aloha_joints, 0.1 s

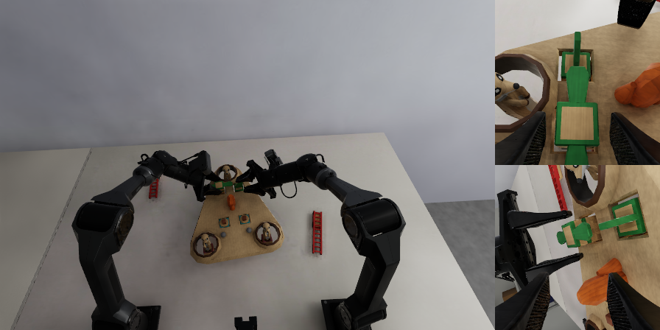R joints 15 110 -72 71 54 -10, 375 -20 184, 16 85 -50, -23 -47 -86, 44. L joints -11 117 -83 -52 59 97, 401 76 145, 8 -70 -71, -99 -14 3, 50. Camera -96 -35 887, 62 0 -79, -3 -100 -3
[-0.195, 2.049, -1.444, -0.912, 1.032, 1.696, 0.50, 0.267, 1.911, -1.261, 1.243, 0.942, -0.172, 0.44]

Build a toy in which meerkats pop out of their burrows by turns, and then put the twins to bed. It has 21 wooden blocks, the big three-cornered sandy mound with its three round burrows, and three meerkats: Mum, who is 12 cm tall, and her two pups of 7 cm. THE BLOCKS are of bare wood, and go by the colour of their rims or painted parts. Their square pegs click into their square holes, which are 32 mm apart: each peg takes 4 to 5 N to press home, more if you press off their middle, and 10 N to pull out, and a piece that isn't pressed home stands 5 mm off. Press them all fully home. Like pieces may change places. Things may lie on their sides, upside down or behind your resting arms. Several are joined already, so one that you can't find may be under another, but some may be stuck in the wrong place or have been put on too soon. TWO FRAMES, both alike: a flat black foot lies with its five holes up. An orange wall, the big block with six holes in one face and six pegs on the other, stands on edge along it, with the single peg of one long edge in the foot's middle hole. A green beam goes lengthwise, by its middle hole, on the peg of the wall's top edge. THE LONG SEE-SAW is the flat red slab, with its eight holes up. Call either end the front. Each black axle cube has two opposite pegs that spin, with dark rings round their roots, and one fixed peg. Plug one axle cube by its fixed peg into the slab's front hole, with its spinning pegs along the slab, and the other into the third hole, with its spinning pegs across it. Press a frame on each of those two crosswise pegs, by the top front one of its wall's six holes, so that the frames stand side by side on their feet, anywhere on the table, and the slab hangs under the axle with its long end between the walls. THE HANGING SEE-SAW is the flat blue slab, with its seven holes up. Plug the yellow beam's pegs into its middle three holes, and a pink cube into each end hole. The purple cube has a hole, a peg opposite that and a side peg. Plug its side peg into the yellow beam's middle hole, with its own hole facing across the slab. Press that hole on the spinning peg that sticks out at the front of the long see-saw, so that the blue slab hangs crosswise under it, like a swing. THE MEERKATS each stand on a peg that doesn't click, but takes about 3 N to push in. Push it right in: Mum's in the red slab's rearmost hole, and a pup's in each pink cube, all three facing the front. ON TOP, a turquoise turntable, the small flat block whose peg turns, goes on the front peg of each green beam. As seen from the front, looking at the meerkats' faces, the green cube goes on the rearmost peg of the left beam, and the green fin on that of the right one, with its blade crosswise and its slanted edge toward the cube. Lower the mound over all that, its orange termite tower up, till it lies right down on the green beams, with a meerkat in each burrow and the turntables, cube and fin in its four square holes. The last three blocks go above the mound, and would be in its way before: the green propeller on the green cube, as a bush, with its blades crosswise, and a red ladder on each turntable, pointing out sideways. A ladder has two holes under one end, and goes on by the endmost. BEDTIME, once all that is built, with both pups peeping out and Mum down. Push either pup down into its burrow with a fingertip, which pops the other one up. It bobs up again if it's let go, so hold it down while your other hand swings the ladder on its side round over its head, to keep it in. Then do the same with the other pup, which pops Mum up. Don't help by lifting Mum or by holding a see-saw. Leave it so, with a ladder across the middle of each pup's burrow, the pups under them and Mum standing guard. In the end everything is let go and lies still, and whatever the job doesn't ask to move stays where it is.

[-0.154, 1.995, -1.432, -0.919, 1.067, 1.723, 0.49, 0.272, 1.813, -1.384, 0.986, 1.023, 0.107, 0.44]
